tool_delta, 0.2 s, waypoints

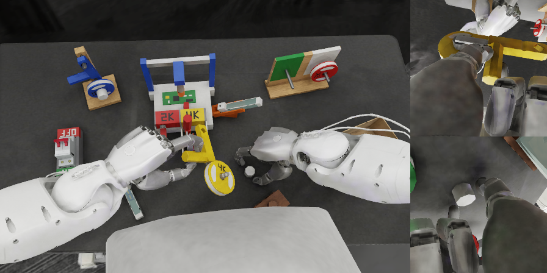R 114 823 236, -29 94 -20, 55 0 -83, 41, tips -42 -69 201, -40 -119 199, -16 -72 106, 1 -77 95, 21 -84 84. L -19 644 213, 78 60 19, 23 -55 80, 17, tips -42 82 195, -41 109 195, -17 71 106, 1 78 96, 18 81 87. Camera 840, 0 93 37, 100 0 0

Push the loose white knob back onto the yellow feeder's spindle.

R500500506500501500469t504490497i504511497 L500500500500500500483t500500500i500500500
